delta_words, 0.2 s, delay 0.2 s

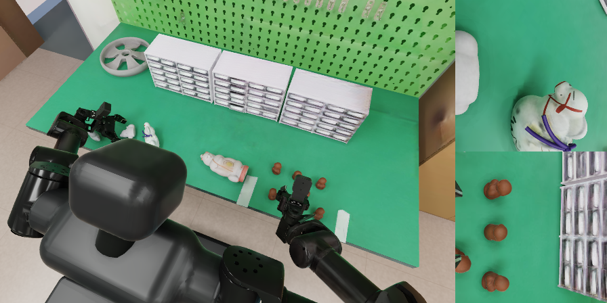R 234 891 345, 27 64 72, 93 0 -36, 55. L -468 1023 695, 72 68 12, 17 0 -98, 106. Camera 1040, 0 87 50, 100 0 0

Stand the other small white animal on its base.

R tipaway 0 open 1 L right 13 down 5 away 6 tipright 1 close 4
